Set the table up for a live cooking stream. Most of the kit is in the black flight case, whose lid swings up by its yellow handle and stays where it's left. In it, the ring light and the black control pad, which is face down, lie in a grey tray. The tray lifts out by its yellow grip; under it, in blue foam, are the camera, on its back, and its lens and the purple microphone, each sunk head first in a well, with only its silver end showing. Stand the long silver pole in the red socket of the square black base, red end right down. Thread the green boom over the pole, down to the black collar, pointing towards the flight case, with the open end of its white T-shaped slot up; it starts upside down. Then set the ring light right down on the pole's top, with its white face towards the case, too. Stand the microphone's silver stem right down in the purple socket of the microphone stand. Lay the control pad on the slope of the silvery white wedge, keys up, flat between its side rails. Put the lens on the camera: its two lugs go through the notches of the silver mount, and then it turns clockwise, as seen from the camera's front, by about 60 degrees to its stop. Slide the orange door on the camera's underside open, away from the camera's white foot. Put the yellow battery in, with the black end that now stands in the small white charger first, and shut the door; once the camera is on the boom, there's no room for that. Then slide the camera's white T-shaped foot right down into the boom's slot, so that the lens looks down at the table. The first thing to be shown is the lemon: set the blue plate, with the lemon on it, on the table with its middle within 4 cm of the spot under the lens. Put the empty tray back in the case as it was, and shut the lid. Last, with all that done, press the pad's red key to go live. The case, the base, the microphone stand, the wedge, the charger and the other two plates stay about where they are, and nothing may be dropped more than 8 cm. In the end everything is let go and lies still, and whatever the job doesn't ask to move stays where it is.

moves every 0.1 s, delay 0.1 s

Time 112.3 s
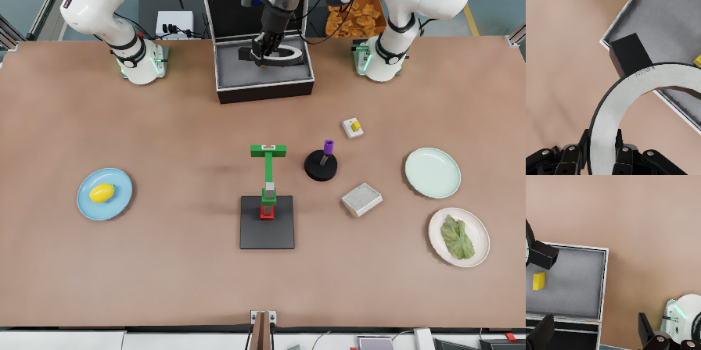C571 R452640431500600493402498478089e337573473 L499667404471592474565539566030e620567468

R469505459497498498500 L519481476487508491490
R467506455497498498500 L518479473486509490490
R471506463497499498500 L516481478488507492490
R470506462497499499500 L514480477488507491490
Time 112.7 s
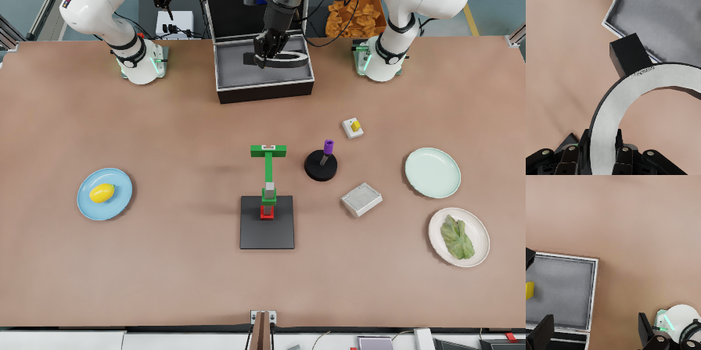C571 R446641422500600494403499477089e335574474 L501664398473590467570542558030e621567470

R470506461497498499500 L513479476487508490490
R467506457497498499500 L512478474486508489490
R471506464498498499500 L511481478489507490490
R471506464 L511480477489506489490
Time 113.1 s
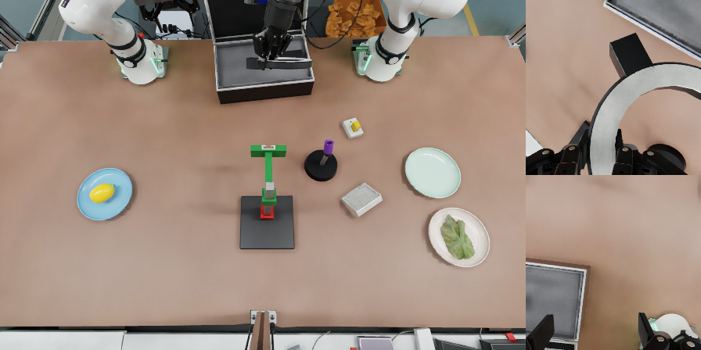C571 R438641410500600495403499475089e334574474 L502659391476587458577544547030e621567471

R470506463497498499500 L511479475488507488490
R467506459497498499500 L510477472487508488490
R472506466497498499500 L509481477489506489490
R472506465498498499500 L508482476489506489490
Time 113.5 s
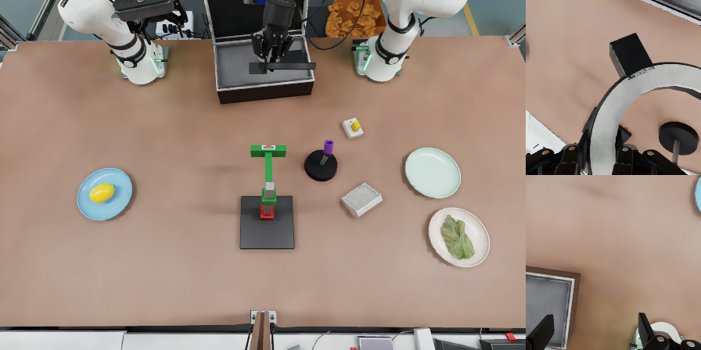C571 R431642399501600497404500474089e334574474 L503654385479584450582542537030e619568471

R472506463498498500500 L508481475489506487490
R471506458498498500500 L507480472488507486490
R476505464497498500500 L506483477491506488490
R477505461497498500500 L503483476491506488490
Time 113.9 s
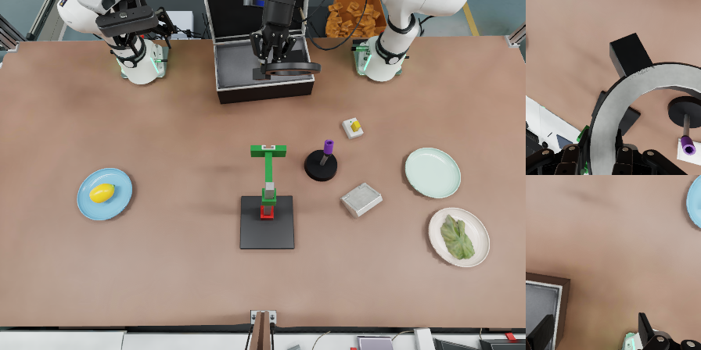C571 R424643392501600498404501472089e334574474 L504649379483580442587540529030e618568470

R477504459498498501500 L502484474491507487490
R474504454498498501500 L501483471490507486490
R478503459 L501486475493506488490
R477504458498498502500 L500486474493505487490
